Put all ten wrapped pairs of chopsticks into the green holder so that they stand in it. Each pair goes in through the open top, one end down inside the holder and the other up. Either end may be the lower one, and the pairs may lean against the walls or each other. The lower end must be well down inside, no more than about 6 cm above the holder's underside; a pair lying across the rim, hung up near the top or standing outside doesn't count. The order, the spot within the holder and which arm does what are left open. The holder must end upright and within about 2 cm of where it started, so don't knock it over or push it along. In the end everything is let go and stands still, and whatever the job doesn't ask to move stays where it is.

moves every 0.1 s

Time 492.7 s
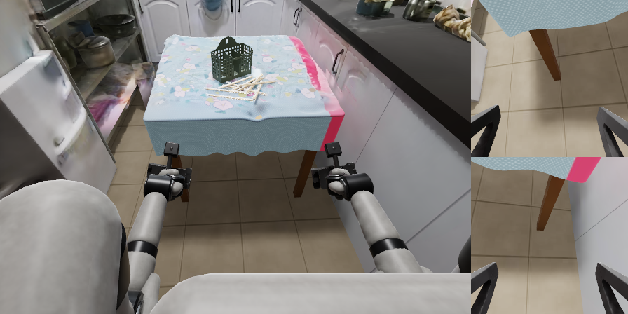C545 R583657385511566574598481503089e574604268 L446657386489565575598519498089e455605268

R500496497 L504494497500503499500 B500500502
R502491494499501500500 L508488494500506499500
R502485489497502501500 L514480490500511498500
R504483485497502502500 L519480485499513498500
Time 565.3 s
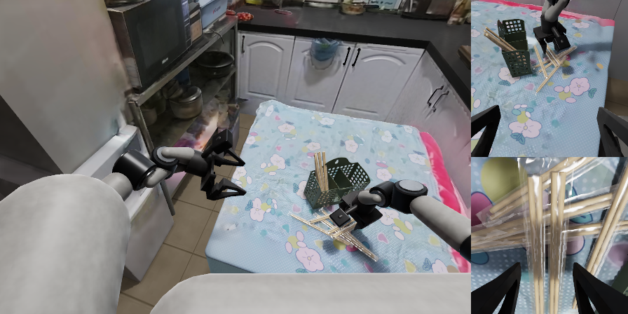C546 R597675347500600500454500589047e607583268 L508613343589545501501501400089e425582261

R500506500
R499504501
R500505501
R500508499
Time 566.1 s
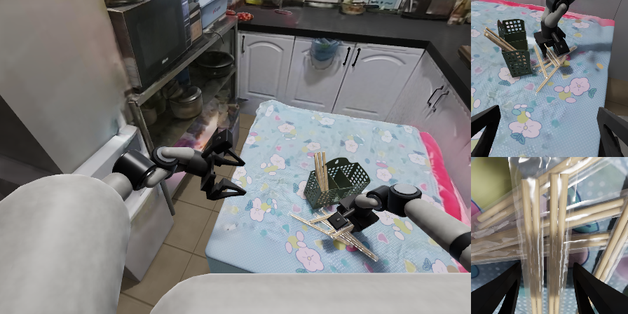C546 R596679347499600500454500589047e605584269 L508613343589545501501501400089e425582261

R501501499499500500495
R500500499500500500490
R500500498499500500490
R501501498499500500490
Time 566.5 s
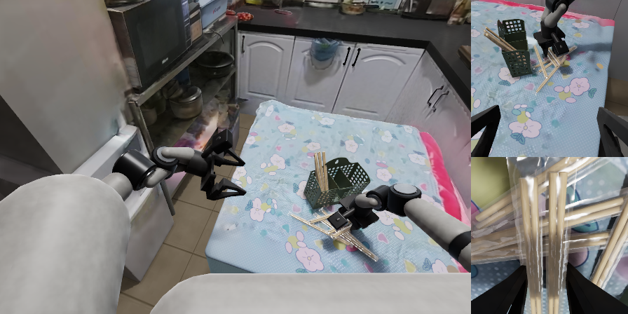C546 R596680347499600499454500589032e604584270 L508613343589545501501501400089e425582261

R500501498499500500490
R500500499500500500490
R500499499500500500490
R501500499500500500490
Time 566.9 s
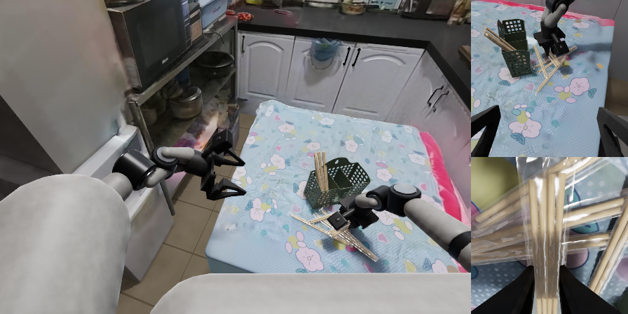C546 R596680347499600499454500589021e604585270 L508613343589545501501501400089e425582261

R500500499500500500490
R500499499500500500495
R501499500500500500495
R500499501500500500495
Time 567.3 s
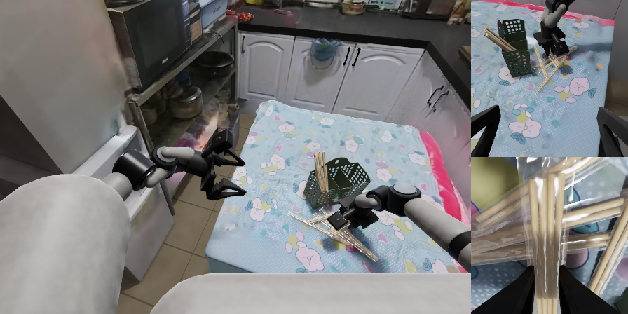C546 R596680347499600499454500589020e605584270 L508613343589545501501501400089e425582261

R500499500500500500505
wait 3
R500491500
R500482500
R497473504501503504500
R497470506501507507500
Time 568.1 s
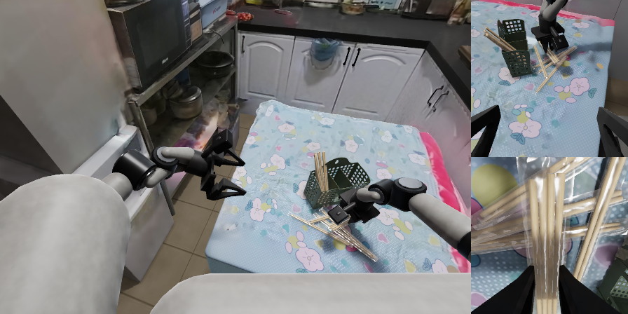C546 R594672349495600501455497589020e607582268 L508613343589545501501501400089e425582261

R495469510501511511500
R493468513502512513500
R492469514503513514500
R491470513502513514500
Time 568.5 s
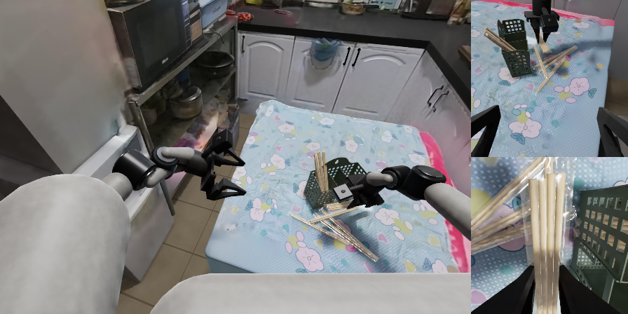C546 R591659355477597507473487595020e610580266 L508613343589545501501501400089e425582261

R491471514502513514500
R491470515502513514500
R492469515503513515500
R493469515503513515500
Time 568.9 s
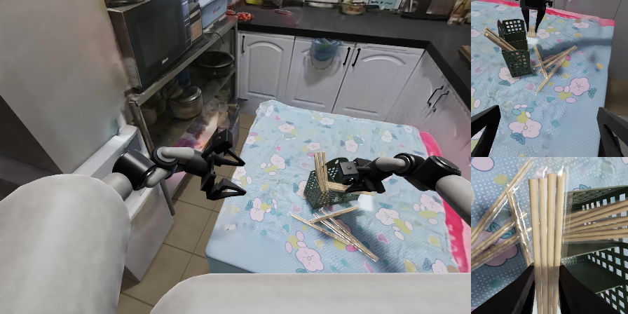C546 R588646362460590517495480598020e611580265 L508613343589545501501501400089e425582261

R495471515502513515500
R494471515502513515500
R494470516503514515500
R492471516504514516500
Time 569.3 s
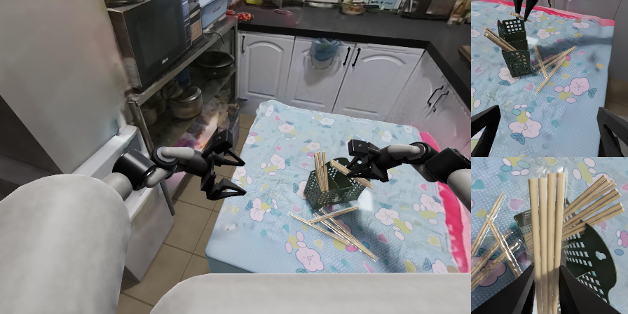C546 R587636367449582526515478596020e611580264 L508613343589545501501501400089e425582261

R494473515504513516500
R496474514503513516500
R496474515503514516500
R496474515503514516500
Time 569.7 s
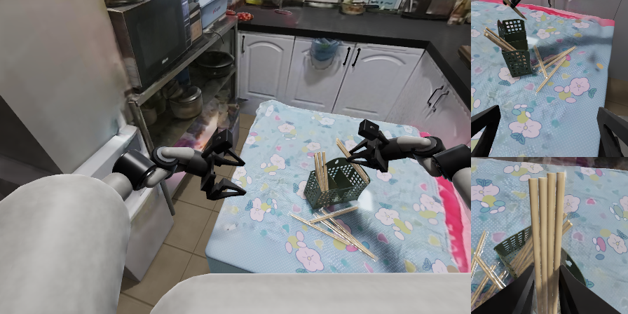C546 R586624375439567543541480589020e609584263 L508613343589545501501501400089e425582261

R496477513503513516500
R497479513504513516500
R497483513504514516500
R496486512503514516500
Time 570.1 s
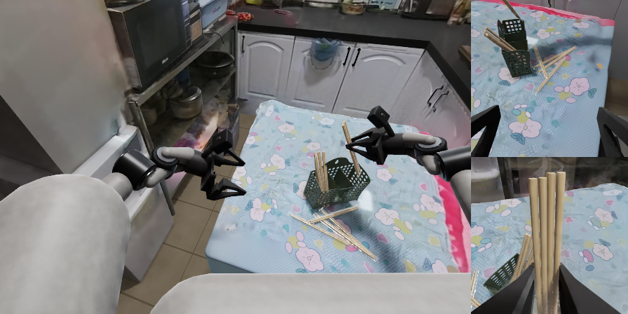C546 R586617380436553556558486580020e605589262 L508613343589545501501501400089e425582261

R496490511503513516500
R498492511504513516500
R501500508503514517500
R503508506503514517500
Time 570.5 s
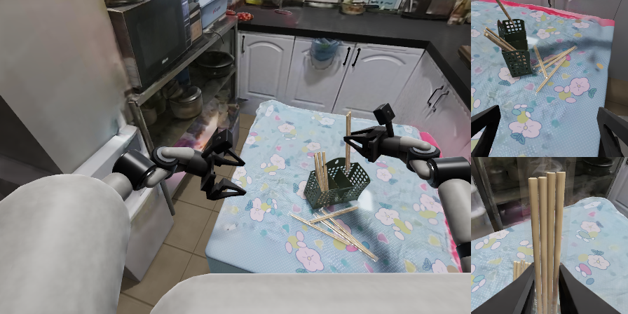C546 R585614385439534571575498566020e597596261 L508613343589545501501501400089e425582261

R504521502502511513500
R506532499501508509500
R505536496500504505500
R502537495500502503500
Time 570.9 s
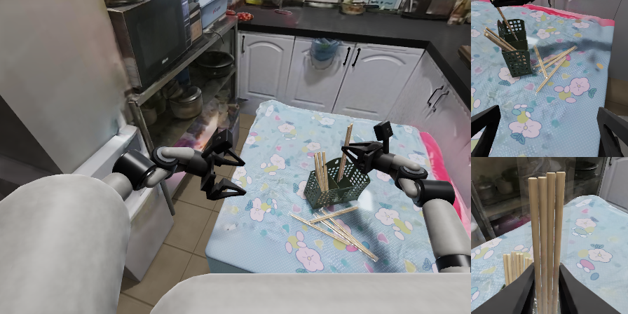C546 R587624385442527577581504559020e591600260 L508613343589545501501501400089e425582261

R501534494
R502531493
R501524494
R500519495
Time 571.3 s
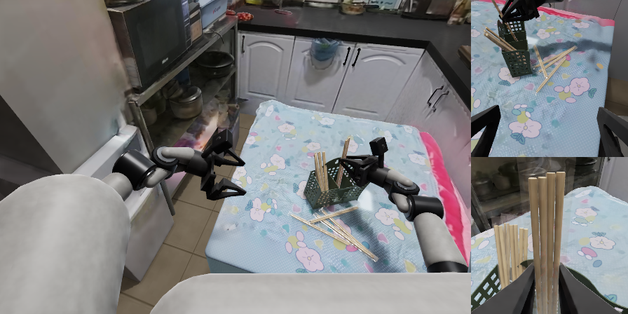C546 R588636383443526578582505557020e589601260 L508613343589545501501501400089e425582261

R499515496
R500513497
R499511498
R499509498
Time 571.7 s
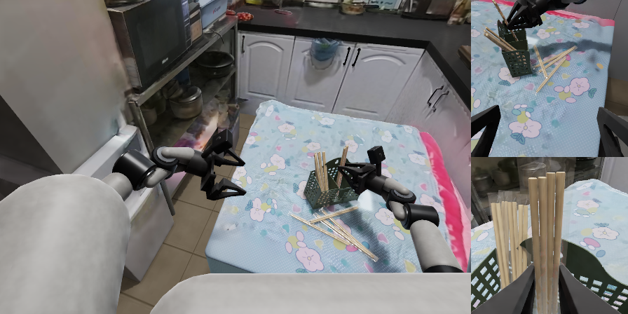C546 R588643381444526578582506557020e588602261 L508613343589545501501501400089e425582261

R499502500
R499502501
R500504500
R499506499
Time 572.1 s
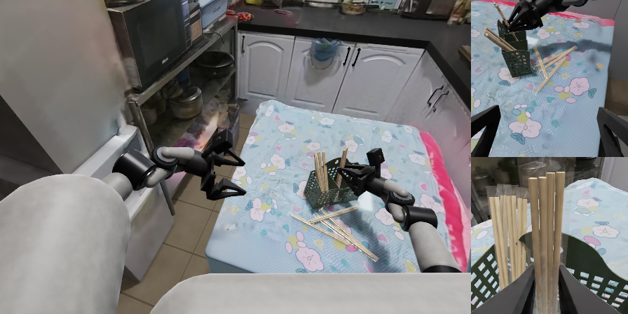C546 R589644380444526578582506557020e588602261 L508613343589545501501501400089e425582261

R499505499
R498502500500499500514
R499499501500499500513
R499498502500499500509
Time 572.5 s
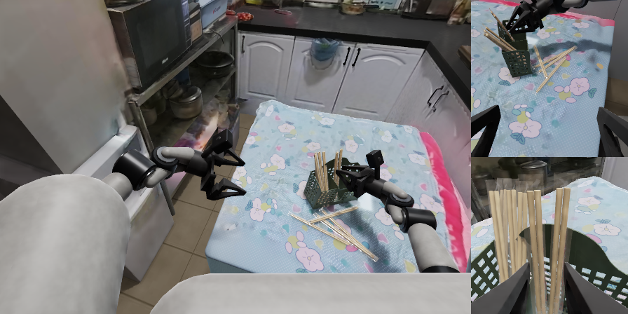C546 R589645380443526578582506557031e587602262 L508613343589545501501501400089e425582261

hold
hold
hold
hold
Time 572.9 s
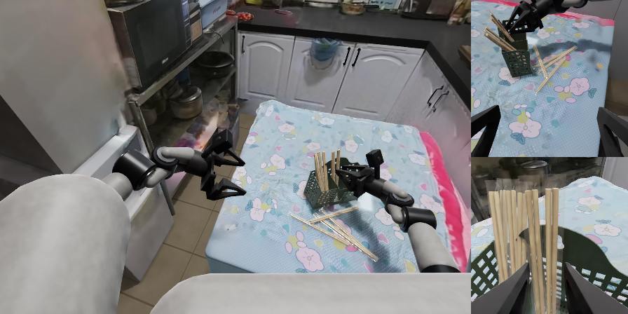C546 R588645380443526578581506558032e588602261 L508613343589545501501501400089e425582261

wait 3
R505499491500500500495
R512498483500500500495
R516498477499497494492
R518500475498494488495
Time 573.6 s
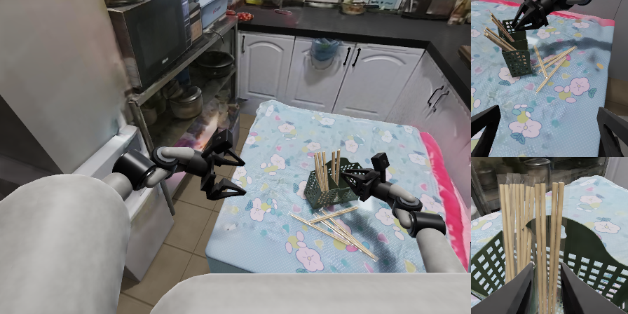C546 R591645375441529576579502561023e590602257 L508613343589545501501501400089e425582261

R513500478499492484500
R509501479499491483500
R501504480498490483500
R496505481498490483500
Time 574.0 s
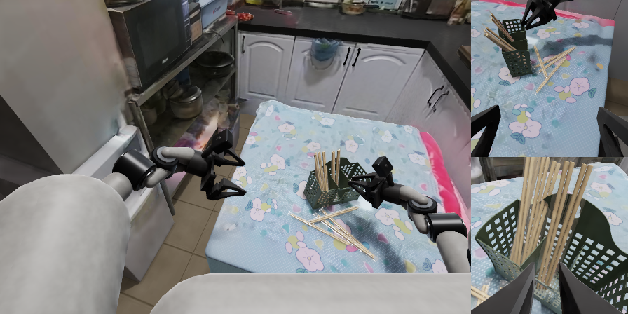C546 R594645368441544567569486571022e596599251 L508613343589545501501501400089e425582261

R491505485499491483500
R487508486499491483500
R487508488498491483500
R488507489498491483500
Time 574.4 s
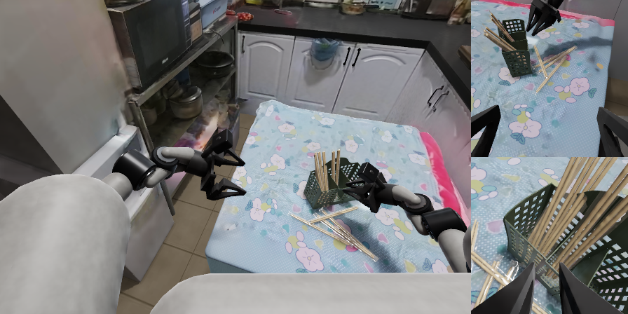C546 R589648363443557559556474579022e599597248 L508613343589545501501501400089e425582261

R487506491499491483500
R486507491499491483500
R486508491499491483500
R487507492499491484500
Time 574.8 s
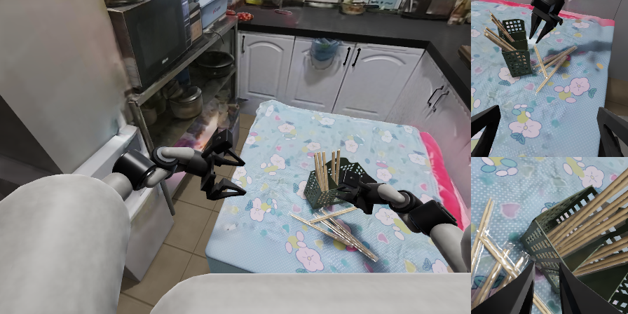C546 R582652359452572550534463586022e603594247 L508613343589545501501501400089e425582261

R488507493499491484500
R488506494499491483500
R488505496500491483500
R489504498500490483500
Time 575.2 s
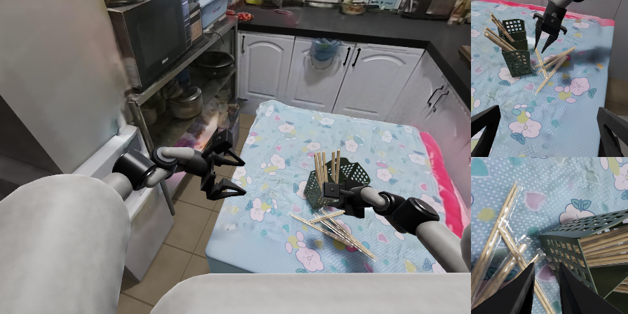C546 R576657355464583542513460591022e606592248 L508613343589545501501501400089e425582261

R492507497500490483500
R493508497500491483500
R494510497500491484500
R494510497500491484500
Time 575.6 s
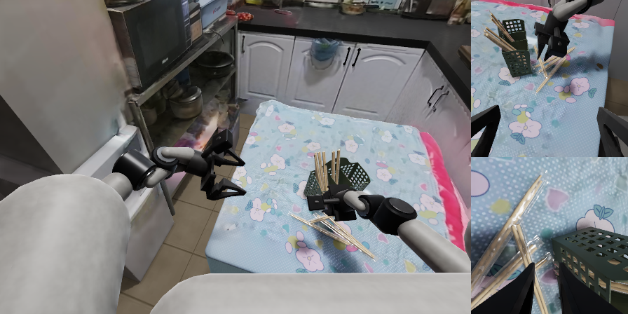C546 R572663353479590537489460591022e606590251 L508613343589545501501501400089e425582261

R498512498499491483500
R500512499499492485500
R503507501500496491500
R501504502501498496500
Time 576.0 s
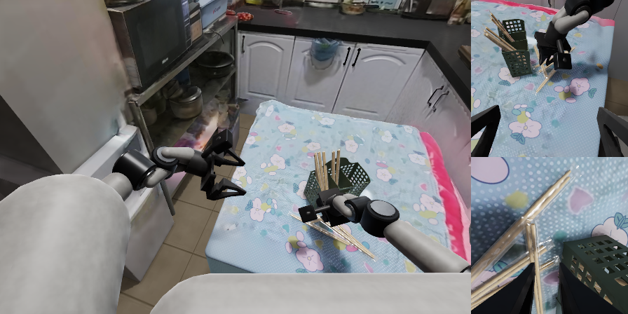C546 R572667352492593535473464589022e605590255 L508613343589545501501501400089e425582261

R501506500500499497500
R500507499500499497500
R499506500
R500505500501500498500
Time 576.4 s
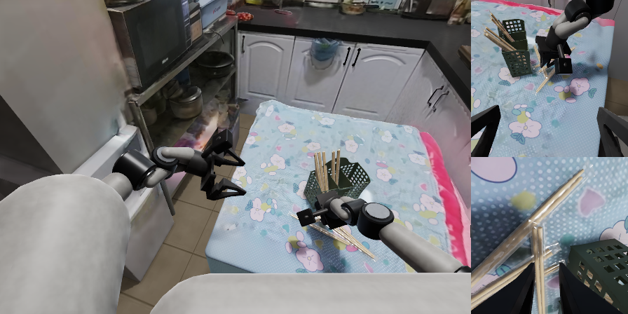C546 R572670351495594534471466589022e605590255 L508613343589545501501501400089e425582261

R500505500500499498500
R498505500500499499500
R501501502
R499499502
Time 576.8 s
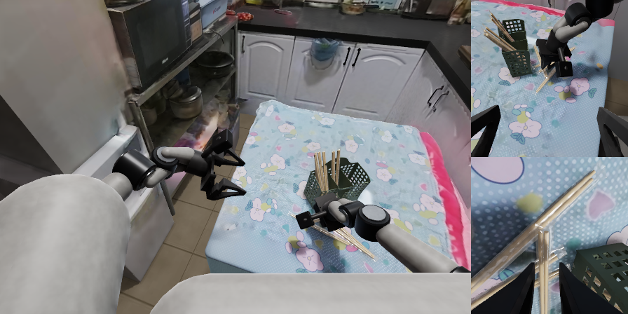C546 R572673350497594533469467589022e604591256 L508613343589545501501501400089e425582261

R499498502
R499498502
R500498502
R500498502
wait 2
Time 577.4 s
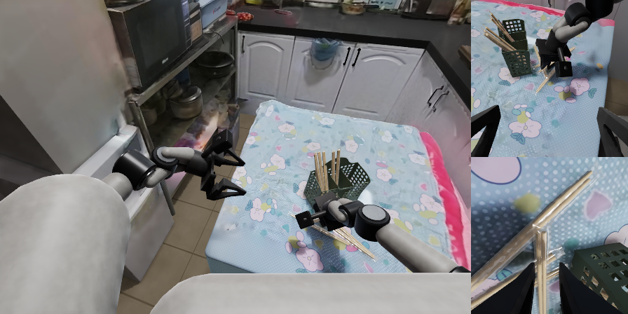C546 R572673351496594534469467589022e604591256 L508613343589545501501501400089e425582261

hold
R501502500
R501505501501500500500
R500504500
R499504500
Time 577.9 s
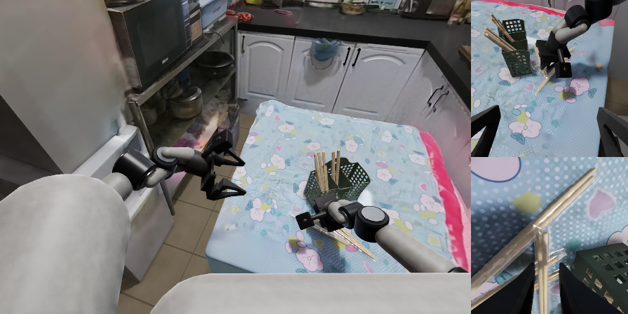C546 R572674351496594535469466589022e603592256 L508613343589545501501501400089e425582261

R499506500
R500505500
R499504500
R499504501
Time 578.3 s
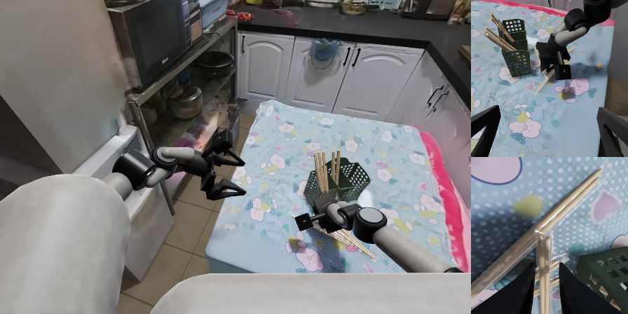C546 R572676351496594535469466589022e602592256 L508613343589545501501501400089e425582261

R500505500
R499505499
R499503500
R499503500
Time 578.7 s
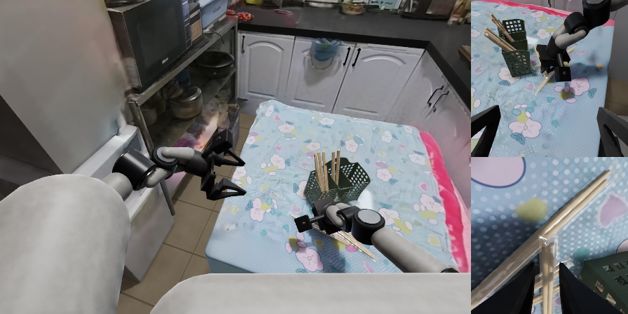C546 R572678351496594535469466589022e601593257 L508613343589545501501501400089e425582261

R500501500500499499495
R499500500500499499495
R499499500500499500490
R500499500500500500492
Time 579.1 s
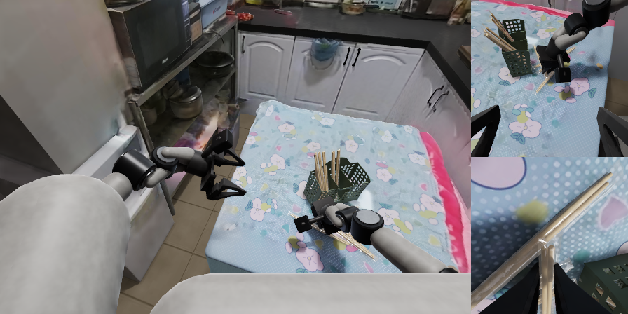C546 R572679351497594535468466589012e601593257 L508613343589545501501501400089e425582261

R500499500500500500494
R501499500500500500495
R500499500500500500495
R501499500500500500495
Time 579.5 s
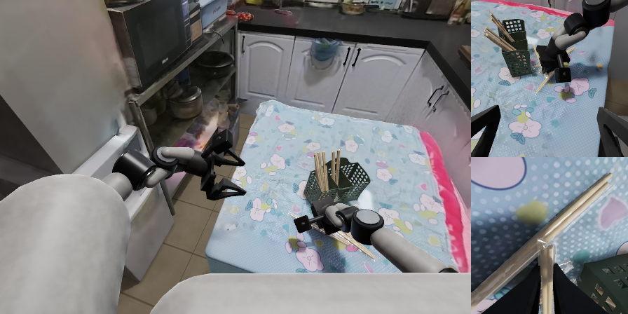C546 R572679351497594535468466588011e601593257 L508613343589545501501501400089e425582261

R501499500500500500505
hold
hold
hold
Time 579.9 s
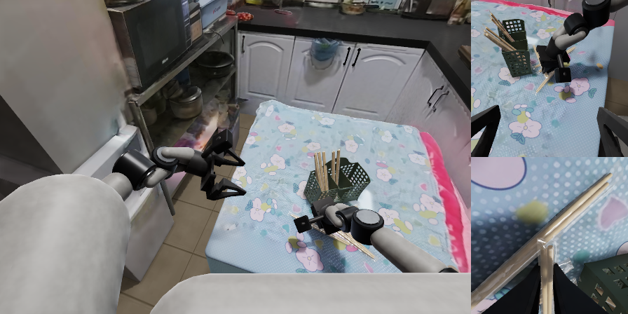C546 R572679351497594535468466588011e601593257 L508613343589545501501501400089e425582261

R500491498
R500483496
R500473497500503504500
R503470496498505508500
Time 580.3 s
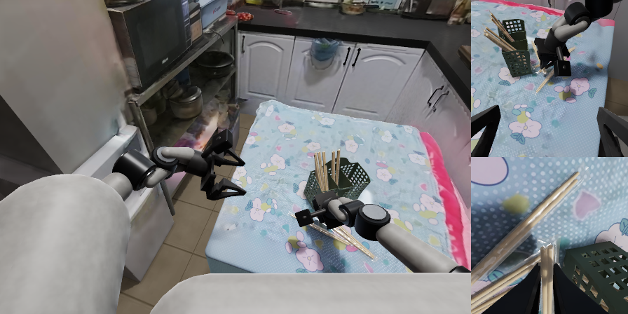C546 R571670353493593537471463588011e604591255 L508613343589545501501501400089e425582261

R504468494497507512500
R503467494497509514500
R502469498497509514500
R499471502497507513500
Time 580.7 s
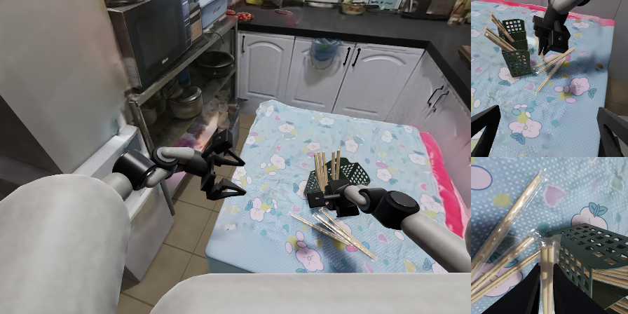C546 R573657353481591536488461591011e609587252 L508613343589545501501501400089e425582261

R499470507497507513500
R499469510498507512500
R500469512498507512500
R500468514498507513500
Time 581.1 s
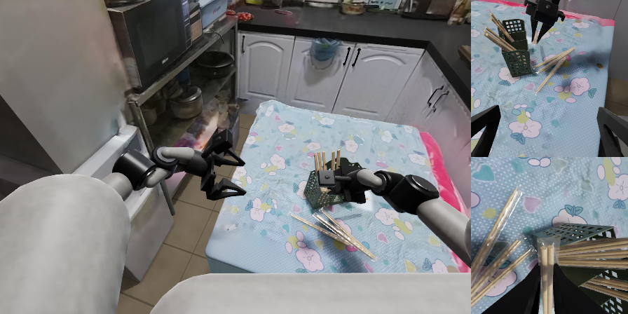C546 R574644358468588536506464593011e611585253 L508613343589545501501501400089e425582261

R502467516498507513500
R502466517499507513500
R504467517498507514500
R507470516498508514500
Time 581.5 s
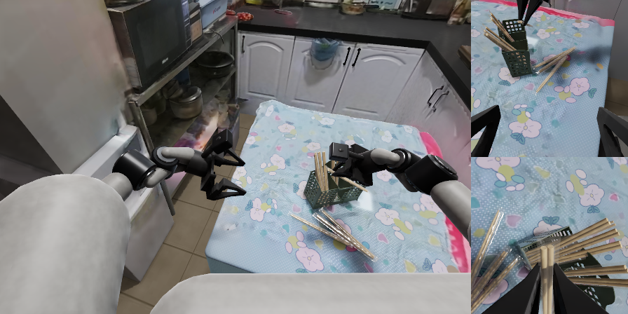C546 R576631365456581539522468592011e610585256 L508613343589545501501501400089e425582261

R509469517498508513500
R508469516498508514500
R509468516498508514500
R510469516498508514500
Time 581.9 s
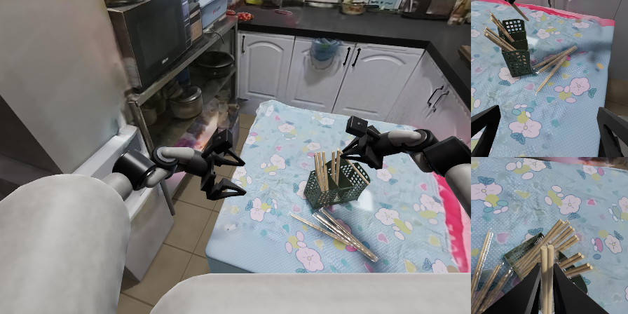C546 R579620371448574542536475590011e609586259 L508613343589545501501501400089e425582261

R510470518498508515500
R511471520499509516500
R511474523499509517500
R512477525498509518500
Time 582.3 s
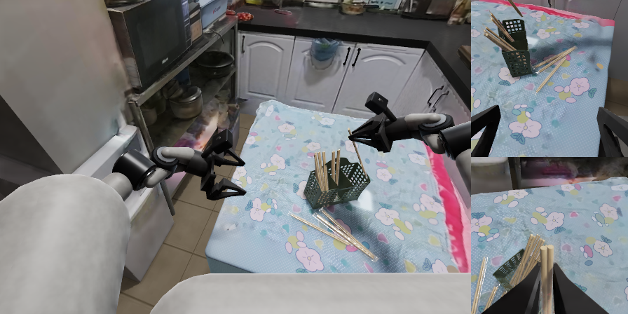C546 R584609379439563548552486584011e606586265 L508613343589545501501501400089e425582261

R513483526498510518500
R513487527499510518500
R515498524499510519500
R517505521498510519500
